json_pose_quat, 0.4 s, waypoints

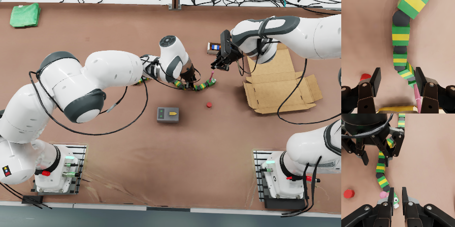R 465 -210 148, 0 55 -83, 100 -1 -1, 15. L 406 -118 60, -5 -37 -93, 99 -10 -1, 56. Camera -142 -15 1094, 35 1 -94, 2 -100 -1
{"right": {"position": [0.465, -0.210, 0.148], "rotation": [0.208, -0.683, -0.670, -0.202], "gripper": 0.015}, "left": {"position": [0.406, -0.118, 0.060], "rotation": [0.124, 0.727, 0.659, -0.144], "gripper": 0.056}}

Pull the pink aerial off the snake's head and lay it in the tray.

{"right": {"position": [0.444, -0.213, 0.154], "rotation": [0.206, -0.681, -0.672, -0.207], "gripper": 0.016}, "left": {"rotation": [0.129, 0.727, 0.658, -0.145]}}
